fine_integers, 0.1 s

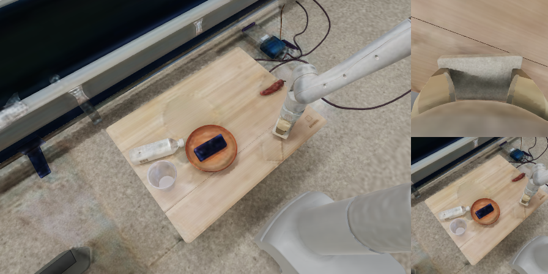R 404 -155 45, 0 0 -100, 33 -94 0, 88. Camera 241 413 900, 35 -29 -89, -64 -77 0
40419,-15468,4541,-30943,-5297,48,8818

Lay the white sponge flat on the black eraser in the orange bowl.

40652,-15611,5250,-30986,-5267,-73,6957
